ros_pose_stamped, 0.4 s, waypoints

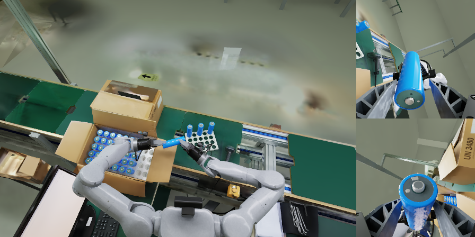R 443 57 343, 53 83 19, 25 6 -97, 39. L 418 142 348, 15 -99 -5, -33 -10 94, 48. Camera -82 30 1354, 56 4 -83, 6 -100 0
right_pose: {position: {x: 0.4425, y: 0.0572, z: 0.3429}, orientation: {x: -0.625, y: 0.123, z: -0.280, w: 0.718}}
right_gripper: {position: 0.0392}
left_pose: {position: {x: 0.4181, y: 0.1422, z: 0.3483}, orientation: {x: 0.722, y: -0.073, z: 0.171, w: 0.667}}
left_gripper: {position: 0.0483}

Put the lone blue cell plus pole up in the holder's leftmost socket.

right_pose: {position: {x: 0.4457, y: 0.0477, z: 0.3453}, orientation: {x: -0.622, y: 0.123, z: -0.279, w: 0.722}}
right_gripper: {position: 0.0000}
left_pose: {position: {x: 0.4134, y: 0.1530, z: 0.3467}, orientation: {x: 0.722, y: -0.071, z: 0.168, w: 0.667}}
left_gripper: {position: 0.0476}
